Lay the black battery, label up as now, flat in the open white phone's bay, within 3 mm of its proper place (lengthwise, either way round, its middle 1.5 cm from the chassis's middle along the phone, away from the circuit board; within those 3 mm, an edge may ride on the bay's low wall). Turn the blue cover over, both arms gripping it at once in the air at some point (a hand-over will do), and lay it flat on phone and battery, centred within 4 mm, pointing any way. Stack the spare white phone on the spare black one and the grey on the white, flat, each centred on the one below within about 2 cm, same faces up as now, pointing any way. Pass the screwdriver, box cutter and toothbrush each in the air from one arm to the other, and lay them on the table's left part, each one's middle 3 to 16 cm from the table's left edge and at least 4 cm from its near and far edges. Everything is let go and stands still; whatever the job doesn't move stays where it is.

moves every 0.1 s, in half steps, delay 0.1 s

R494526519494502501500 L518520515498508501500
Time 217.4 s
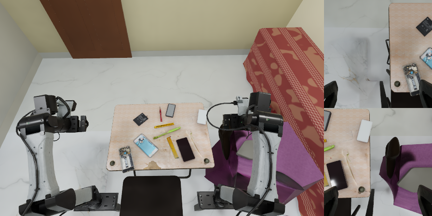C556 R578671341496587550600501506098 L402671340498591542600500503098

R488550541489506501500 L534538529495514503500
R482584567481510503500 L558564548491524505500
R478602585479512503500 L566576562491526505500
R478608594479516503494 L569582572491526505500
R479606596480518502494 L569582576492526507500
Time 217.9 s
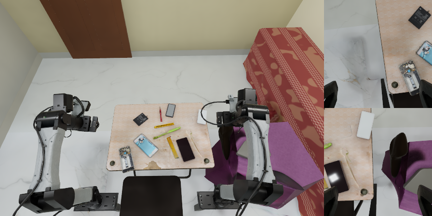C556 R574685349495592539600503504097 L413681346503593536599502488098

R478602594482520501494 L570580578495526507500
R478602594482520501500 L572580577495528507500
R477598595483520502500 L571582575494530506495
R476592598485518501500 L571582575494530506495
R475592596485518501495 L572582574494532506500
